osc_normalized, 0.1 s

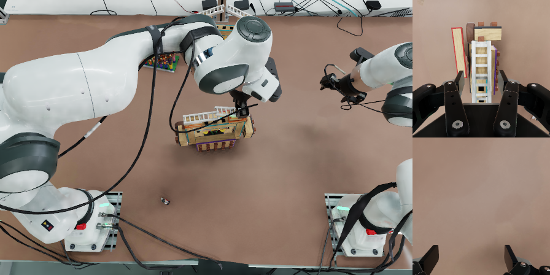R 419 -410 201, 25 5 -97, -49 -86 -17, 88. L 311 -37 308, 1 -3 -100, -99 -14 0, 51. Camera -49 58 1044, 33 1 -95, 1 -100 -1

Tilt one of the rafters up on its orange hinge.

[0.000, 0.000, 0.000, 0.000, 0.000, 0.000, -1.00, 0.000, 0.000, 0.000, 0.000, 0.000, 0.000, -0.15]
